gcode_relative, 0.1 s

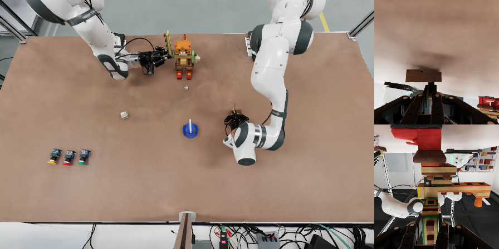R 125 -92 152, 2 98 21, -100 2 -2, 31. L 442 277 36, -85 5 -52, 3 -99 -15, 11. Camera 826 28 928, -33 -2 -94, 0 100 -2

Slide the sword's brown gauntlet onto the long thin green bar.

T1 G91 G1 X0.0 Y0.0 Z0.0 A0.0 B0.0 C0.0 S0.0
T2 G91 G1 X0.0 Y0.0 Z0.0 A0.0 B0.0 C0.0 S0.4
